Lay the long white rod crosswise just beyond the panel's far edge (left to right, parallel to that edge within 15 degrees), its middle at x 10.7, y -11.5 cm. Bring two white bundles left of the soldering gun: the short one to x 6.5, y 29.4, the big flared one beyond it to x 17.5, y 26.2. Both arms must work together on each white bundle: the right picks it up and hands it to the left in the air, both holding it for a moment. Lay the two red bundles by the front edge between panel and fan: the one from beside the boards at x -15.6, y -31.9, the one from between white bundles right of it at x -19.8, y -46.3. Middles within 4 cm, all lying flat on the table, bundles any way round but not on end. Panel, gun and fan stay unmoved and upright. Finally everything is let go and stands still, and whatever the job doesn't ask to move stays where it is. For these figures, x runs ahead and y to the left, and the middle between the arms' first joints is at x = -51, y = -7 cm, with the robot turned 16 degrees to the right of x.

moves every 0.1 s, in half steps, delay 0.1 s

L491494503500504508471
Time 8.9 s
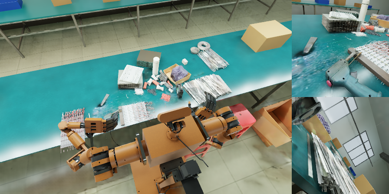C556 R614786428473535590404501471114e643796334 L403797383477562575573459555121e392779309

R496502501 L474486509499504516471
R496502501 L459478512496508526500e443450503
L450470514496512534500e429432505
R496500499 L440466517493514542500
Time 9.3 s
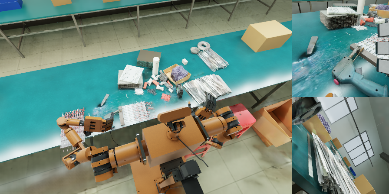C556 R614786428473535590404501471114e643796334 L399795384473560575581472551092e385773311

R496500499 L433462521493516548500
L428462522495518551500e448408532
L426466521493518550500e454404528
L424472523493516550500
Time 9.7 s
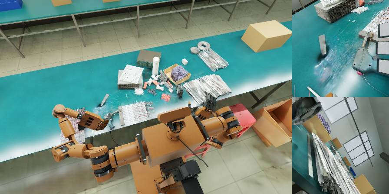C556 R614786428473535590404501471114e643796334 L385789388465553577592505539093e375756318

L424476523495516549500
L422484522495516549500
L421488524493516548500e489434522
L428494522495514544500e491442516
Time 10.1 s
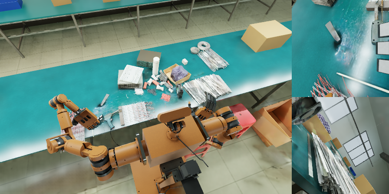C556 R614786428473535590404501471114e643796334 L369786392458543580588540525093e371742325

L435494520496512539500
L449496518497510530500
L455496516498508527500
L467496513500506519500
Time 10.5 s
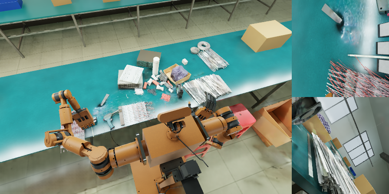C556 R614786428473535590404501471114e643796334 L357786395456536582576563513093e370734328

L476496509500504513500
L487496507500500506500
L494496505
L497496503
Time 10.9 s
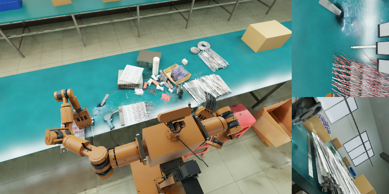C556 R614786428473535590404501471114e643796334 L353787396456533583571569510093e371733329

L499496502
L499496504
L499498502
L500498500
hold
L502506515503500499500
L506512527
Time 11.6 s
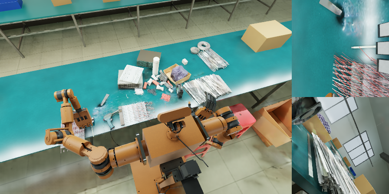C556 R614786428473535590404501471114e643796334 L353787397455533583571569511093e371733330

L509520532501500496500
L508526534504500495500
L504526520
L502524507
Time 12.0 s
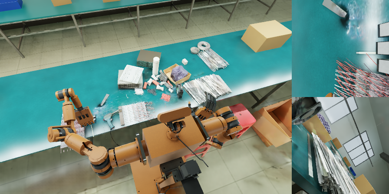C556 R614786428473535590404501471114e643796334 L355791403456531584573567513093e374734334

L501514503
hold
hold
hold
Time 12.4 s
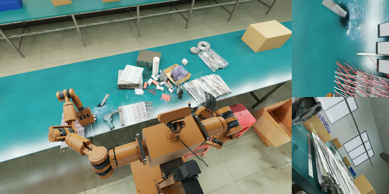C556 R614786428473535590404501471114e643796334 L355793404456531584573567514093e374734334

L502500501
L504502501498498499500
L503502503
L503502503
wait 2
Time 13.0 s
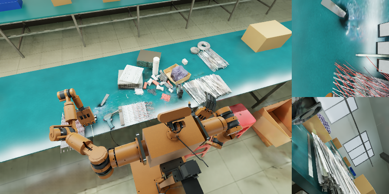C556 R614786428473535590404501471114e643796334 L356794404456532584573567513093e375735335

L500502500
L502504501e507514504
L502506501e507514504
L501508498
hold
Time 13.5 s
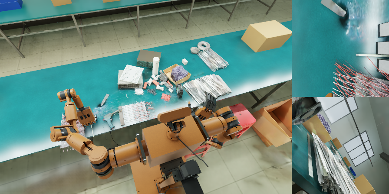C556 R614786428473535590404501471114e643796334 L356795405455532584573567513093e376736335

L500504500
L500504500
L500504500
L500506500
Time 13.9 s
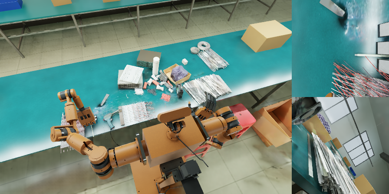C556 R614786428473535590404501471114e643796334 L356795404455532583573567513093e376737335

L500506500
hold
L500502500
L500504500
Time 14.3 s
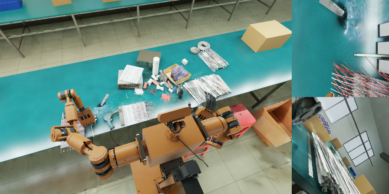C556 R614786428473535590404501471114e643796334 L356796404455532583573567513093e376737335

L500506500
L500506500
L500506500e505512504
Le507510504
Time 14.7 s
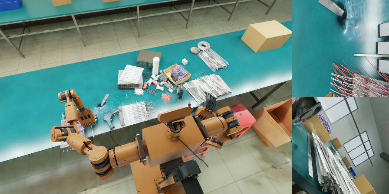C556 R614786428473535590404501471114e643796334 L356797404456532584573567513092e376737335

L501504498
L500504500
L500506500
L500506500
